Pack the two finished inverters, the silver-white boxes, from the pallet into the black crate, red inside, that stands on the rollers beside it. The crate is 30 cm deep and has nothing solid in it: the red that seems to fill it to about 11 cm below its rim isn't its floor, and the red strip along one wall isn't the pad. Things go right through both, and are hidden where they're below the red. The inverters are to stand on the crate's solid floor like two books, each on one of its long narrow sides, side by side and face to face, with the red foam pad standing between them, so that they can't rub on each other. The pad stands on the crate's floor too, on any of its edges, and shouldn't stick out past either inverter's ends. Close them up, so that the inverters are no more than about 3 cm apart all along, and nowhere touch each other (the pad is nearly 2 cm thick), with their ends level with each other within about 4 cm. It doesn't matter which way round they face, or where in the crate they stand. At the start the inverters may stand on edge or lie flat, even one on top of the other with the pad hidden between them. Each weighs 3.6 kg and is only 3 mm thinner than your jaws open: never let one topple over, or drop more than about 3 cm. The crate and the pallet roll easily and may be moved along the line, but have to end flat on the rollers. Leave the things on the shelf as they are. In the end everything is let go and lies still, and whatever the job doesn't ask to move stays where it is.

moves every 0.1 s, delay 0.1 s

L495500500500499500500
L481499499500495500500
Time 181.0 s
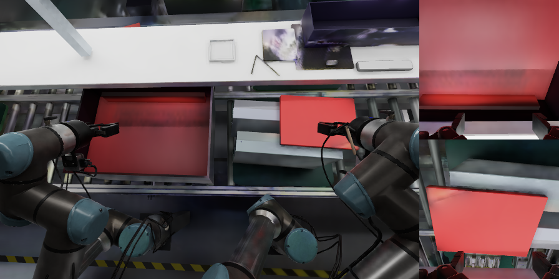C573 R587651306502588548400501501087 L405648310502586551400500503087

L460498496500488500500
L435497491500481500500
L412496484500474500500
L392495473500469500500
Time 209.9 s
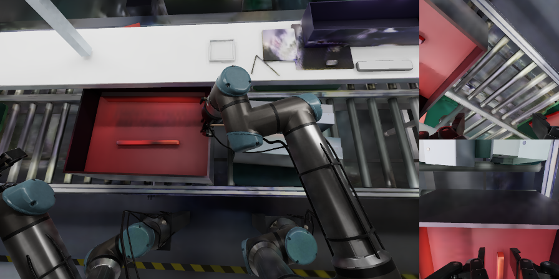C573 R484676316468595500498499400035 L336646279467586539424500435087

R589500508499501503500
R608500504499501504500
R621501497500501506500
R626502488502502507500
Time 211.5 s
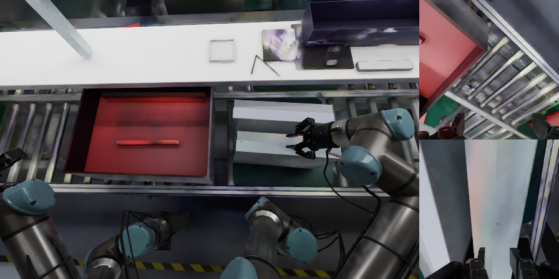C573 R560679301451586513491510401035 L336646279467586539424500435087

hold
hold
hold
hold
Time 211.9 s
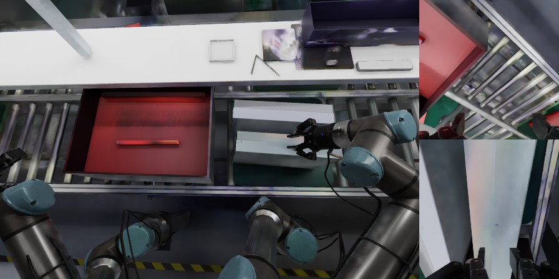C573 R560679300451586514491511401035 L336646279467586539424500435087

hold
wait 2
R500506501500500500540
R500512501500500500540
R500517502500500500540
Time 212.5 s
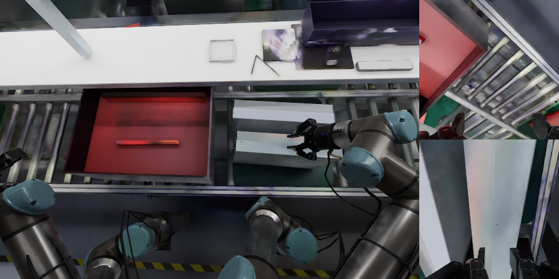C573 R560679300451586514491511401035 L336646279467586539424500435087

R500521503500500500540
R501523503500500500536
R501524503499500500520
R501519502499500500513
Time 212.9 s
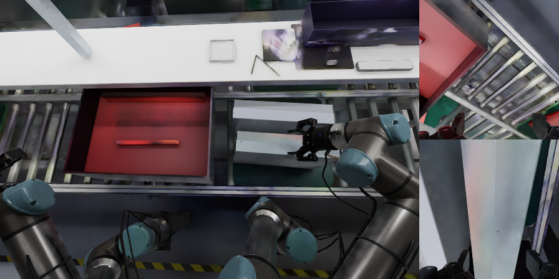C573 R561684301451586514491511401076 L336646279467586539424500435087

R500518502499500500512
R500518501
R500514501
R500515500
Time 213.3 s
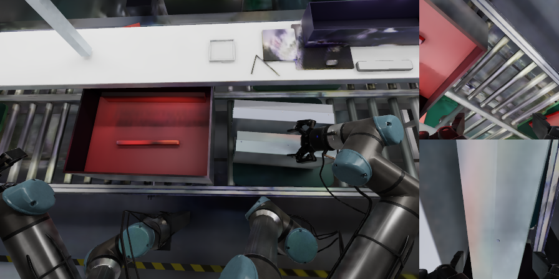C573 R561688301451586514491510401087 L336646279467586539424500435087

R500514500
R500513500
R500511502
R500509503
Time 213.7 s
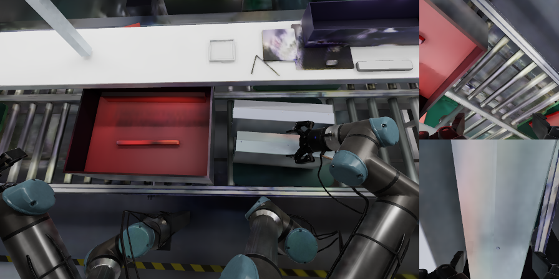C573 R561692301451586513491510401087 L336646279467586539424500435087

R500507504
R500505505
R500505504498500500500
R500505503496500500500
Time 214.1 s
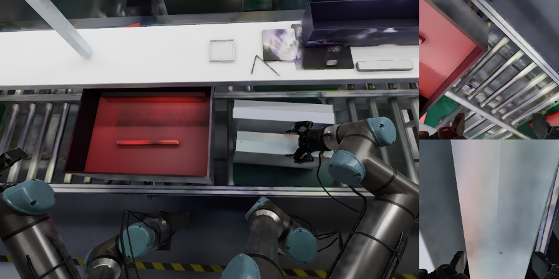C573 R561693302451586513491510401087 L336646279467586539424500435087

R500506501493500500500
R501505501492500500500
R501506500493500500500
R501507500494500500500
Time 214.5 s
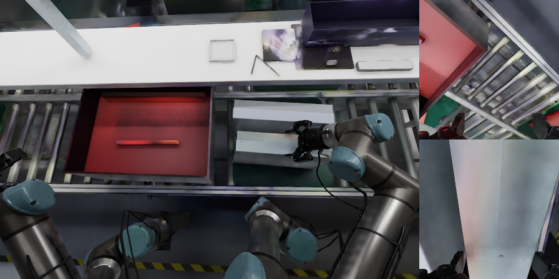C573 R561694302451586509491505401088 L336646279467586539424500435087

R501507500495499500500
R501507500497499500500
R500505500
R500505500
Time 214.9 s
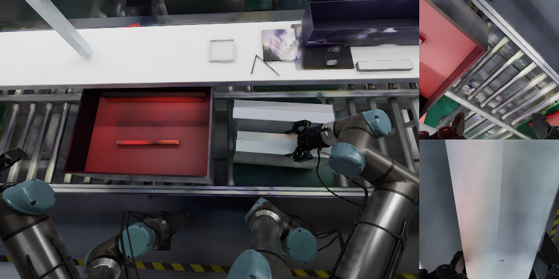C573 R561696302450587505491501400088 L336646279467586539424500435087

R500504500
R500505500
R500505500
R500505500
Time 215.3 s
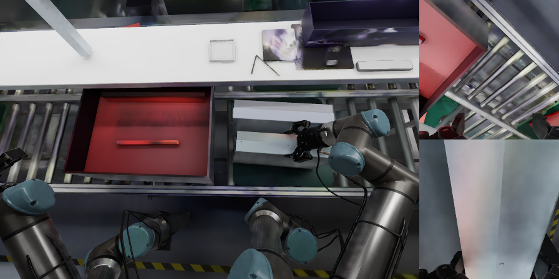C573 R561697302450587505491500400088 L336646279467586539424500435087

R500505500
R500505500
R500504500
R500504500
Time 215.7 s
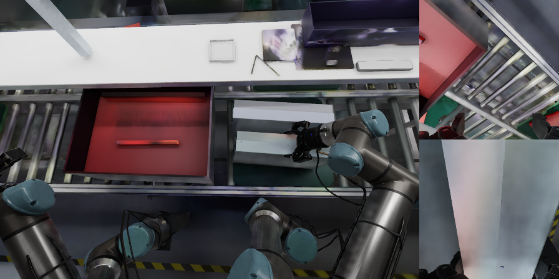C573 R561698302450587505491500400087 L336646279467586539424500435087

R500504500
R500505500
R500505500
R500505500
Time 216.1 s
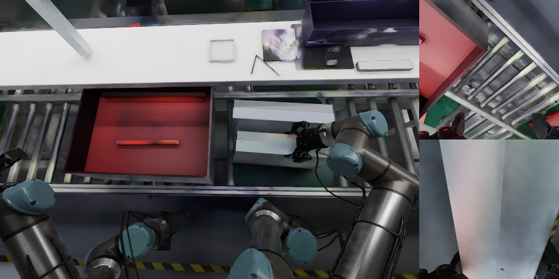C573 R561699302450587505491500400087 L336646279467586539424500435087

R500504500
R500503500
R500502500
hold
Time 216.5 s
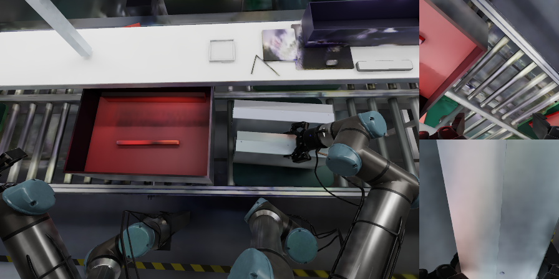C573 R561700302450587505491500400087 L336646279467586539424500435087

hold
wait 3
R500500500499500500460
R500500500499500500460
R500499500500500500460
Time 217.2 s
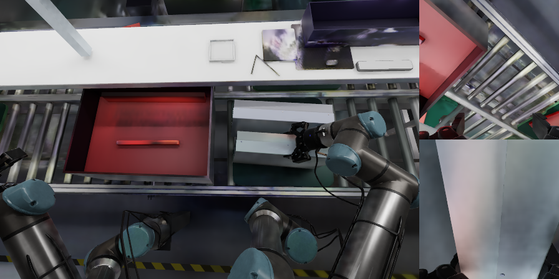C573 R561700302450587504491500400087 L336646279467586539424500435087

R500498500
R500497500500500500460
R500496500500500500460
R500495500500500500460
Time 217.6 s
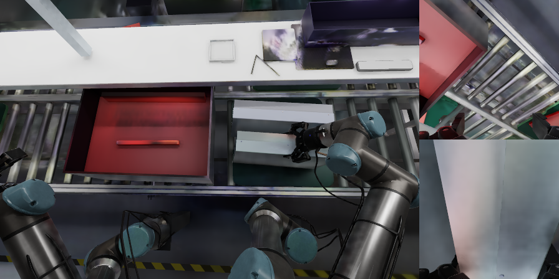C573 R561700302450587504491500400086 L336646279467586539424500435087

R500495501
R501494502
R501494502
R501494502
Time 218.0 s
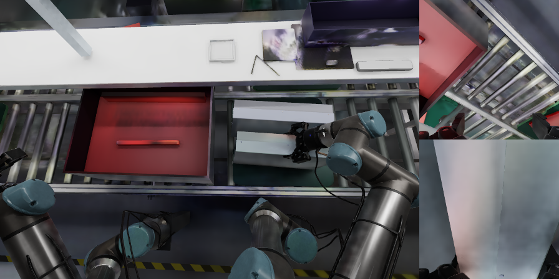C573 R561700301450587503492499400086 L336646279467586539424500435087

R500494502
R500493502
R500492502
R500490502
